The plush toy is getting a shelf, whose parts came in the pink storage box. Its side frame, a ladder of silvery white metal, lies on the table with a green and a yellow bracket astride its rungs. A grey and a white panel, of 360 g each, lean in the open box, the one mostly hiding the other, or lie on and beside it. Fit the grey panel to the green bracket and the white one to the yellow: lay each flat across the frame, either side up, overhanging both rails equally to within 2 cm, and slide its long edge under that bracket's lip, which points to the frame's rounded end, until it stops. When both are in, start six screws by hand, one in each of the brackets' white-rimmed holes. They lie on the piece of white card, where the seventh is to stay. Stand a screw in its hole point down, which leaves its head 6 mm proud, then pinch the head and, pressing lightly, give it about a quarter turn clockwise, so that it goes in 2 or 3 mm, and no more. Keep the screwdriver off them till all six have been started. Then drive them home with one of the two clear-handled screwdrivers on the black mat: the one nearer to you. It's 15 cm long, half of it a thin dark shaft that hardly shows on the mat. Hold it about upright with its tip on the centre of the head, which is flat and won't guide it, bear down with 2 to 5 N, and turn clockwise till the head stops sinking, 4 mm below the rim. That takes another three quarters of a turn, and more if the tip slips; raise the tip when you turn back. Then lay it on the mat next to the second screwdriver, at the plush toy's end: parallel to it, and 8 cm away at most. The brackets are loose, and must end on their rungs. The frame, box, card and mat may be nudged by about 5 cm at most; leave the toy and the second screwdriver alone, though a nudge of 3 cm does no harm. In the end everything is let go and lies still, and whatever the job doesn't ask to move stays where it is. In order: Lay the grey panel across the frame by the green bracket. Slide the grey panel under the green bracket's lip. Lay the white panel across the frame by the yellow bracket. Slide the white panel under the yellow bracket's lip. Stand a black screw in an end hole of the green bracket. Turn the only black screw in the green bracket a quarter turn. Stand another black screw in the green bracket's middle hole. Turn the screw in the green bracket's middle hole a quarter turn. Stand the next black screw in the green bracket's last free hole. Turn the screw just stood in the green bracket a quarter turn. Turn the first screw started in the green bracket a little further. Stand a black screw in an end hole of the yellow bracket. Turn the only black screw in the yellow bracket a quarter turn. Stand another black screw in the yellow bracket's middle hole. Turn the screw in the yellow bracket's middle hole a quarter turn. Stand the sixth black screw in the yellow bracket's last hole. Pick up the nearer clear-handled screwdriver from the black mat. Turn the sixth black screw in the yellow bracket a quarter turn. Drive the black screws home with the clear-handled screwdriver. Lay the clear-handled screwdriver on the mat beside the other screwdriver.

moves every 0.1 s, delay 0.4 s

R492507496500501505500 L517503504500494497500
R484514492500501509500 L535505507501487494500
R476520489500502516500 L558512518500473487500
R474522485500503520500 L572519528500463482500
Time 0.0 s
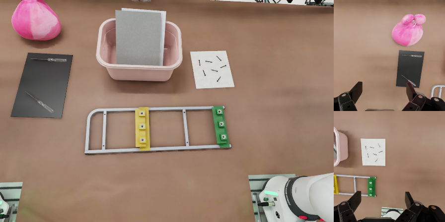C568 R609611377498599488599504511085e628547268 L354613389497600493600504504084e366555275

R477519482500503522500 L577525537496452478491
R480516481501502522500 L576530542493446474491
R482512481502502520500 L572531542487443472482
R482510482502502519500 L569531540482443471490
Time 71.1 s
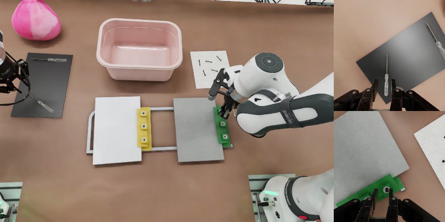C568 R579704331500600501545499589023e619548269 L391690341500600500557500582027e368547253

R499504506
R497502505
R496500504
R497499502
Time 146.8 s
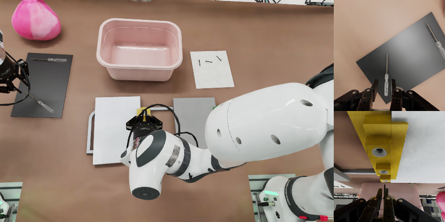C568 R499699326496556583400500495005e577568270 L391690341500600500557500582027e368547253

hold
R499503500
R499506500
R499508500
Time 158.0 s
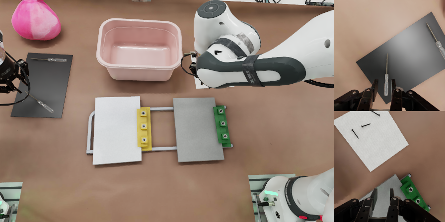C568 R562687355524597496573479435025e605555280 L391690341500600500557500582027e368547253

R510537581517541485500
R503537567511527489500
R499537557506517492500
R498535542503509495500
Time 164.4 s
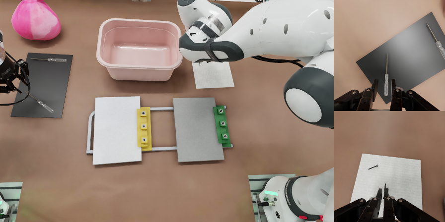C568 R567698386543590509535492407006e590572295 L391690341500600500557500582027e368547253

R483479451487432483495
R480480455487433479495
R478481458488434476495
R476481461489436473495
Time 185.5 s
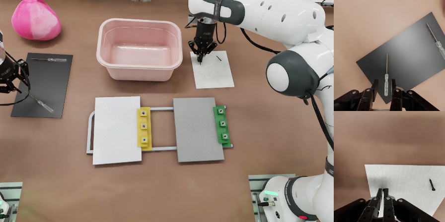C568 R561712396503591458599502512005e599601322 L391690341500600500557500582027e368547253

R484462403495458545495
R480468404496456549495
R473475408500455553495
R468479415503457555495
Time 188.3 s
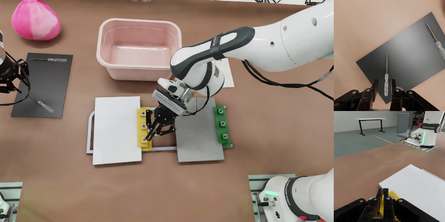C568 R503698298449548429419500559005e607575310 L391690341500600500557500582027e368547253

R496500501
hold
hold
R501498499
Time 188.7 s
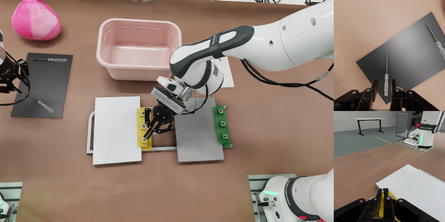C568 R501698300447547430420499560005e606575310 L391690341500600500557500582027e368547253

R501498499
R501498499
R501498500
hold
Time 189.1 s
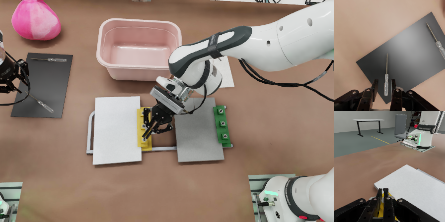C568 R500699300446546429420499560005e606576310 L391690341500600500557500582027e368547253

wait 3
R501502500 L500512500
R501505500 L499523500
R501507500 L498535501
R501510500 L498543500
R501512499 L498545500
R500514499 L499544500
R499514499 L501537500
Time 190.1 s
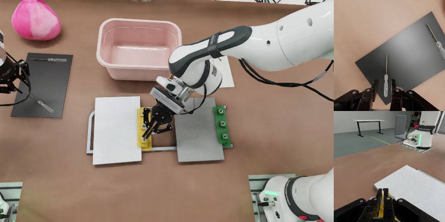C568 R501698300446546429420499560005e606576310 L391693341501600501557499582027e370548256

R499514499 L503531501
R498513500 L504523502
R497512501 L504519504
R497510501501500499530 L503515505
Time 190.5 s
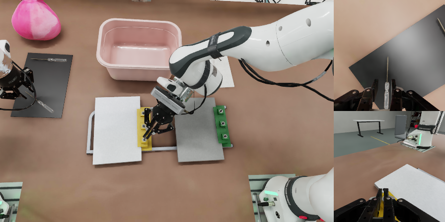C568 R501700300446546429420499560005e606577311 L389705340500600500556500583027e375551265

R497509501501500499530 L502513505
R497507501501500499530 L501511504
R497505501501500499520 L500510504
R498499501501500499507 L500508504
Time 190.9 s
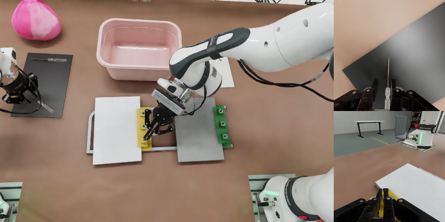C568 R501701300446545429420499560005e606578312 L390711340500600500557500582027e379554271

R498494501 L501507504
R499494500508500493500e500483485 L501505503
R499494498515500487500e495470470 L501504503
R500494496527500478500 L501503503
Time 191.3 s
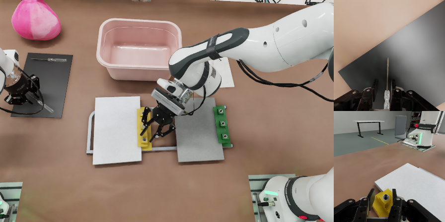C568 R501701300446545429420499560036e605578312 L390713340500600500557500582027e380555274

R506494492535499470500 L501502503
R510492490540499467500 L501502503
R512489491541499468500 L501502503
R515490495538500472500 L501502502
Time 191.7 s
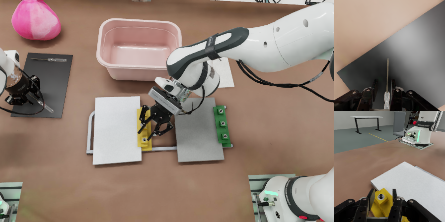C568 R498701302447552433421498561036e604576309 L390714340500600500557500582027e381555274

R516494500534501476500 L500502501
R516499505529502480500
R515503508525502482500
R512504509521502486500
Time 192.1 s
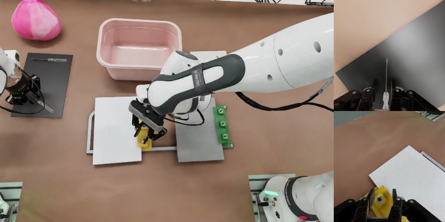C568 R496701298473588461419501559036e595564289 L390715341500600500557500582027e381556275

R510503508518502488500
R507500508514502491500
R505498507510502493500
R504501507507501495486
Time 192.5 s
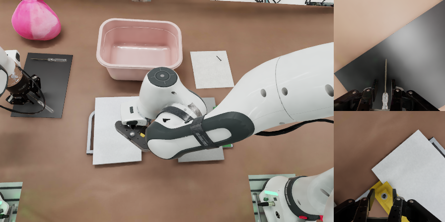C568 R499701298489598484419501559036e591560277 L390715341500600500557500582027e381556275

R504505507505501497486
R504507507503501497487
R503509506503501498500
R503509505503501498500
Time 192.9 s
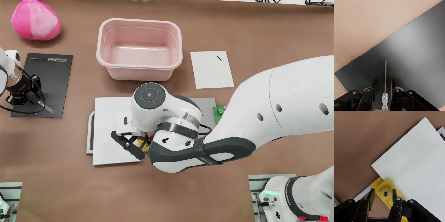C568 R500702298498600497420500559036e589560273 L390715341500600500557500582027e381556275

R502509504503501498500
R500507504503501499500
R499506504
R499505504
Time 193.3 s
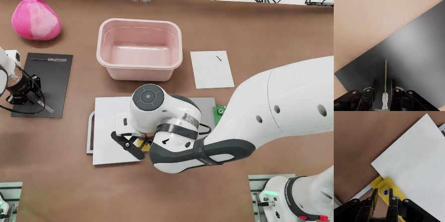C568 R500703299499600498420500559023e588560272 L390715341500600500557500582027e381556275

R499504504
R499504504
R499504504
R499504503
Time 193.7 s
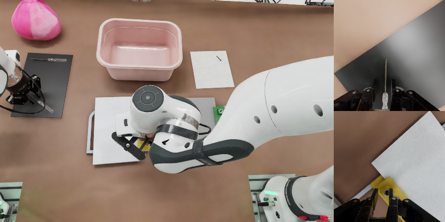C568 R501704299499600498420501559023e588561273 L390715341500600500557500582027e381556275

R499503502
R499502502
hold
hold
hold
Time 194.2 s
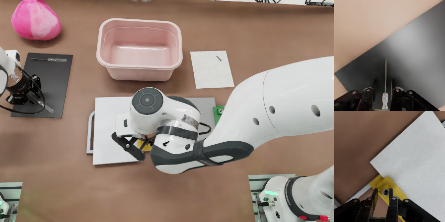C568 R501705299500600500420500560023e587561273 L390715341500600500557500582027e381556275

hold
hold
hold
R500500499499500499478 L500500500500500500473
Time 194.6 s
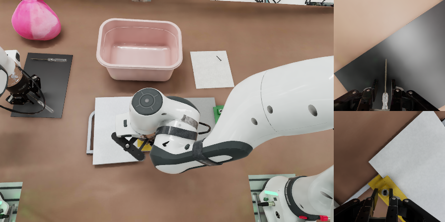C568 R501705300499600501420499560023e587561273 L390715341500600500557500582027e381556275

R500500499499500499478 L500500500500500500473
R500501499499500499478 L500500499500500500474
R501502499499500499492 L500501498499500500489
R501503499499514499495 L500501498
R501505499499528500495 L500500498
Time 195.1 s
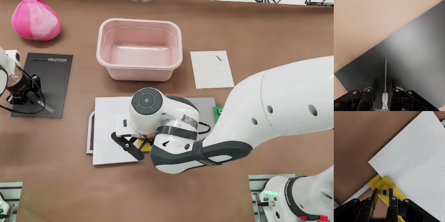C568 R500705300499600501420499560015e587561273 L390715341500600501557500582019e381556275

R501505499499548500495 L500497498
R501505499499562500495 L500494498
R501505499498572500495 L500482498
R501505499498577501495 L500470498
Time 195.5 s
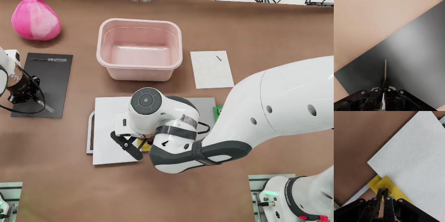C568 R500705300500600501427499569006e586561272 L390715342500600501557499582003e381556275

R501505499498578501495 L500457498
R501505499498578501495 L502447500
R501505499498568501495 L505446500
R500506499498559501495 L505451498
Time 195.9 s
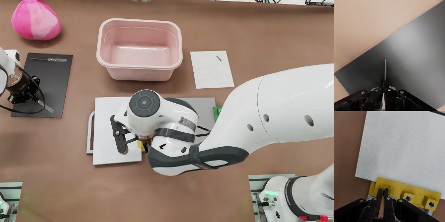C568 R501706300500600502478499598006e585561270 L390715341500600500557500582003e380555275

R500505500498540501495 L504464496
R500505500498525500495 L503477495
R501504500498513500495 L502486494
R501502500497507500495 L501491495
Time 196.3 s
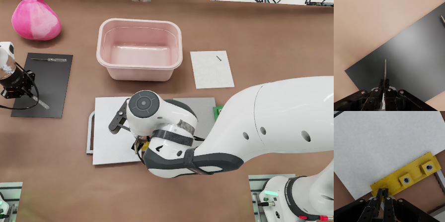C568 R501706300500600502558499581006e583562265 L389703342500600499558501582003e376551267

R501501500497505500520 L501491496
R501500500498503500520 L501490497
R501499500498503500520 L502490497
R501498499498502500510 L502491497
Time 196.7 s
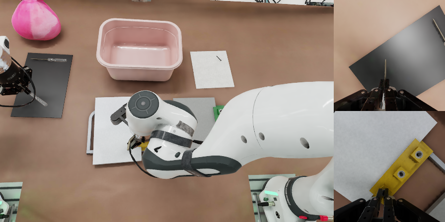C568 R501706300500600502572499569006e583562264 L390700342501600499558500582003e373550262

R500494498498502500500 L500494497
R500491497 L499497498
R501491497
R502493497
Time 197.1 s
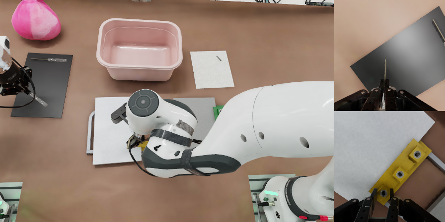C568 R501705300500600502573499568025e583562264 L390698341500600500557500582003e373549261

R503494496 L500502502
R503494496 L500502502
R503494496 L500502502
R503494496 L500502502
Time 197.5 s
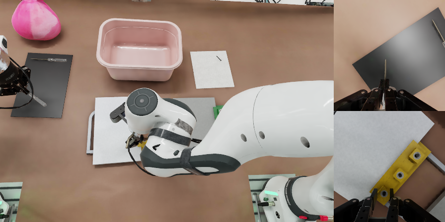C568 R500705301500600502573499568025e583562264 L390697340500600500556500583003e371549259

R503494496 L500502502
R502494497 L500502502
R502496497 L500502502
R502497498 L500502502
R503500499 L500502502
R503501499 L500502502
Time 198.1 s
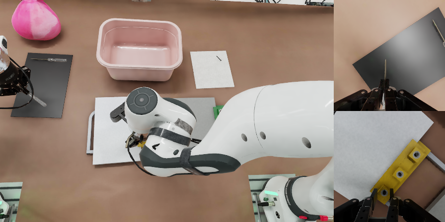C568 R500704300501600501574499567025e583561264 L390697340500600500557500583003e371549259

R504502499 L500502502
R503501500 L500502502
L500502502
L500501503
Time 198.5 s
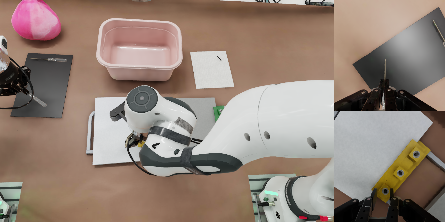C568 R500703300500600500575500566025e584561264 L390697340500600500557500583003e371549259

L500501503
L501500503
hold
hold
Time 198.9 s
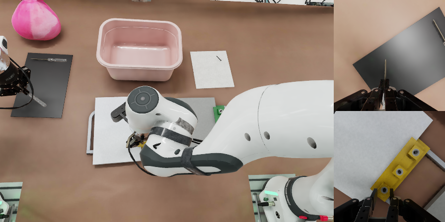C568 R501703300501600500574500567025e584561264 L390697340500600500557500583003e372549259

hold
hold
hold
R498485502500502503500 L510488499500498497497
